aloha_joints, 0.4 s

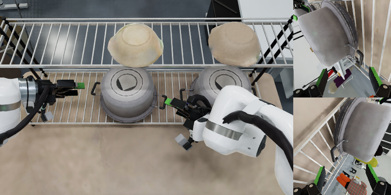R joints 56 -2 -25 -135 134 162 110, 521 -87 137, 57 65 -51, 11 55 83, 86. L joints -27 7 32 -127 -80 119 -123, 596 278 137, 30 -81 -51, 11 56 -82, 85. Camera 150 3 904, 47 1 -88, 1 -100 -1
[-0.471, 0.131, 0.556, -2.215, -1.397, 2.072, -2.149, 0.97, 0.970, -0.035, -0.433, -2.357, 2.340, 2.823, 1.928, 0.98]

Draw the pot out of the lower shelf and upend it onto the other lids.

[-0.476, 0.107, 0.557, -2.232, -1.380, 2.083, -2.164, 0.99, 0.971, -0.060, -0.429, -2.369, 2.333, 2.839, 1.931, 1.00]
